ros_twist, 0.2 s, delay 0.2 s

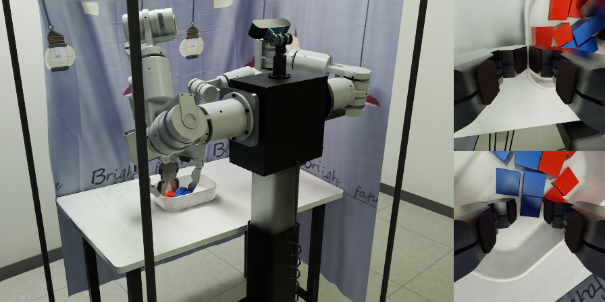R 471 66 29, 8 12 -99, 80 59 14, 55. L 436 205 63, -10 -12 -99, -13 -98 14, 17. Camera -1034 1085 863, 72 -60 -34, -64 -77 0

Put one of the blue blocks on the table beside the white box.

right_twist: {linear: {x: -0.002, y: 0.001, z: -0.005}, angular: {x: 0.03, y: 0.02, z: 0.00}}
right_gripper: {position: 0.033}
left_twist: {linear: {x: 0.000, y: 0.000, z: 0.000}, angular: {x: 0.00, y: 0.00, z: 0.00}}
left_gripper: {position: 0.016}
